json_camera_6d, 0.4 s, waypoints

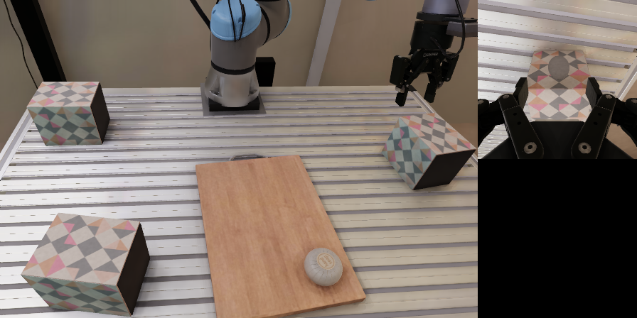R 394 -133 716, 1 87 50, 97 -13 21, 71. Camera 512, 6 -71 -70
{"arm": {"position": [0.394, -0.133, 0.716], "rotation": [-0.247, -0.481, 0.841, 0.969, -0.130, 0.210], "gripper": 0.071}}

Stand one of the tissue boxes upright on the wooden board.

{"arm": {"position": [0.392, -0.077, 0.758], "rotation": [-0.240, -0.482, 0.843, 0.971, -0.123, 0.206], "gripper": 0.071}}
